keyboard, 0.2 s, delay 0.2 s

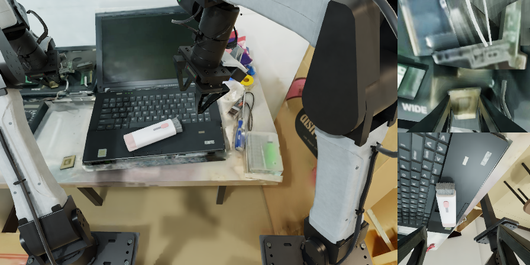R -14 396 369, -28 94 -18, 48 -2 -88, 74. L -434 523 549, -5 98 18, 97 1 23, 30. Camera 570, 0 82 57, 100 0 0

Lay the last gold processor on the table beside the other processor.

R> x1 L> a1 r3 x4
